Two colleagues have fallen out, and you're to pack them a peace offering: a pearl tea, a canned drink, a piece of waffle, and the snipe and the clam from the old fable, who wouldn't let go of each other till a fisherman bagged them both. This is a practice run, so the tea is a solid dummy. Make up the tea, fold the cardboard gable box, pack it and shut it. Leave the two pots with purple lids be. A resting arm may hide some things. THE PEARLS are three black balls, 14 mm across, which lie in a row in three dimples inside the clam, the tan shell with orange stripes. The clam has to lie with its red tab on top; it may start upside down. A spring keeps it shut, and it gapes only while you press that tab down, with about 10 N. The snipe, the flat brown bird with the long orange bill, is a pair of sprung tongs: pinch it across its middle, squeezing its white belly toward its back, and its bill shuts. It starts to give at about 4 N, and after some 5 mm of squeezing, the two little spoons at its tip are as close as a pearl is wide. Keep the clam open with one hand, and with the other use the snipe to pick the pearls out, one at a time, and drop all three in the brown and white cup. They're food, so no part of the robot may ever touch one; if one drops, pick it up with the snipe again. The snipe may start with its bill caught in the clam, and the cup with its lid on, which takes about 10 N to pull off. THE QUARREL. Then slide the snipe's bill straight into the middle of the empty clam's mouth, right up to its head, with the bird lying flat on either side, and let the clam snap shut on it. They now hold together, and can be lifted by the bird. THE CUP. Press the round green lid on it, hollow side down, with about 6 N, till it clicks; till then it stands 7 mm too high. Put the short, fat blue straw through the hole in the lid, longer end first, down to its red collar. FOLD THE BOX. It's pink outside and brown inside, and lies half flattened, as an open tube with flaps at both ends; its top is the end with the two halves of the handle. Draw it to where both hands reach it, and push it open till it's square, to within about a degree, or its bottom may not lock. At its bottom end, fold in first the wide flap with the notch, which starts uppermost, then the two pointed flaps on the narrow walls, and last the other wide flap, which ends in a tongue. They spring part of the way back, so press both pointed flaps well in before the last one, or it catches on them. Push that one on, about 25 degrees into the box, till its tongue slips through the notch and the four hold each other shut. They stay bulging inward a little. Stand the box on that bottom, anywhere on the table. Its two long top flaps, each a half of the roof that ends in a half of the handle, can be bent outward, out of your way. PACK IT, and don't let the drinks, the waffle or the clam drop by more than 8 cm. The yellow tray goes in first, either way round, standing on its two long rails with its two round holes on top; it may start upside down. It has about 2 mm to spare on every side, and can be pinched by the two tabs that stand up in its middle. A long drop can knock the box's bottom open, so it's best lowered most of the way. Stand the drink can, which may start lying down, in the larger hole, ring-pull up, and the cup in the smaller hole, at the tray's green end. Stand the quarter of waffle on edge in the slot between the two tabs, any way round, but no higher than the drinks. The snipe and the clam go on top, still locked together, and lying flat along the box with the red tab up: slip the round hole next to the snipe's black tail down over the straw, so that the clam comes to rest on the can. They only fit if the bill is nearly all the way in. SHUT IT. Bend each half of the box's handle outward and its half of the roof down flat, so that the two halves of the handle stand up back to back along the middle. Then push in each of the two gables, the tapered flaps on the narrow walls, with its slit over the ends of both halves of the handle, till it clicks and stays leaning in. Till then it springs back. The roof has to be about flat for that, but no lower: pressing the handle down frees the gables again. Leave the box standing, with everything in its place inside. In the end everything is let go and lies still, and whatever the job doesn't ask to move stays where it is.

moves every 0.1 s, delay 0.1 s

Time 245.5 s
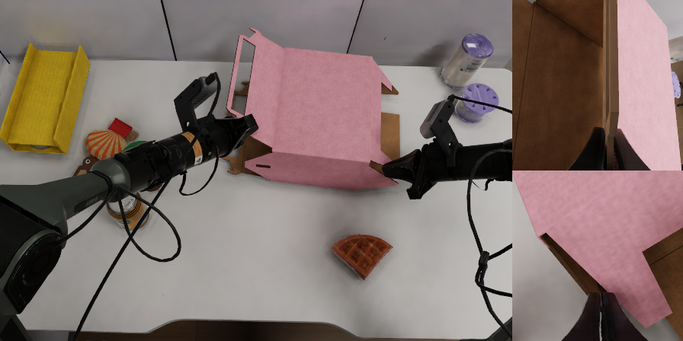C566 R565694333428567518551535579000 L502677350567548556562421494002

R501510490500496497500 L498502500
R504522500498496499500 L498501500
R504532502496496499500 L498501500
R506524520498498502500 L498501499
